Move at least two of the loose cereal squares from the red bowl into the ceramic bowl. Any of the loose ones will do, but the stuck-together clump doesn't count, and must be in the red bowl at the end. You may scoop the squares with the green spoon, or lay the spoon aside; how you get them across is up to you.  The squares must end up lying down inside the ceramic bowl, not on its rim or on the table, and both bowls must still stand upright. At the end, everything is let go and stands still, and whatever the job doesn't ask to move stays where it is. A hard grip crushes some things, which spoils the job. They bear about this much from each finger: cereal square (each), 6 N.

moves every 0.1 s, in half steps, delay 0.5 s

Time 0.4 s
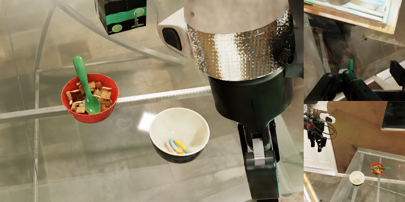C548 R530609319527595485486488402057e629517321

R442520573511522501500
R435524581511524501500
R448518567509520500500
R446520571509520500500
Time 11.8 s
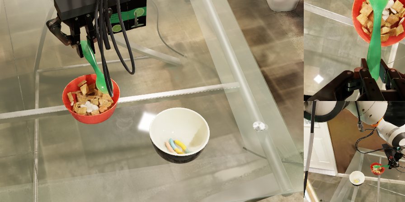C548 R464657430505599491412500452022e543541363

R487566516502492496490
R484558516504496497490
R484548521
R486544522
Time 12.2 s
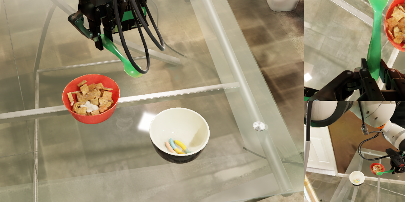C548 R473659436508599487423498436022e545542367

R486542522
R486538522
R486536522
R486534522
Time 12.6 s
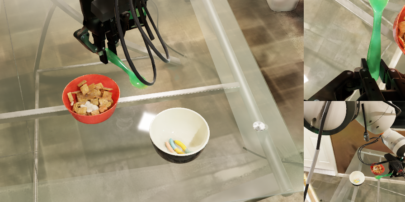C548 R474668435510599486426498433022e543546369

R487534520
R487534520
R487530520
R487524520
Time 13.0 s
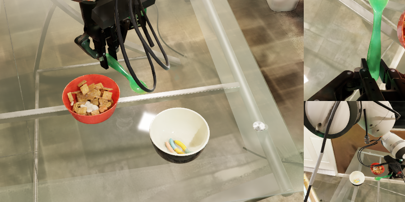C548 R474672435510599486426498433022e542548370

R485520519
R485516519
R487514520
R489514517
